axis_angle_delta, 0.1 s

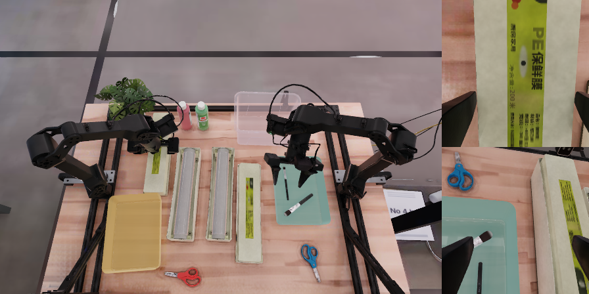R -20 -200 169, -71 17 -68, 4 98 21, 79. L 145 254 62, 19 0 -98, -1 -100 0, 79. Camera -301 16 1025, 43 0 -90, 0 -100 0

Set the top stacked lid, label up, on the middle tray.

right position: 0.1 -2.2 1.1; rotation: 0.95 0.03 -0.31 1.8; gripper: 8.0
left gripper: 7.6
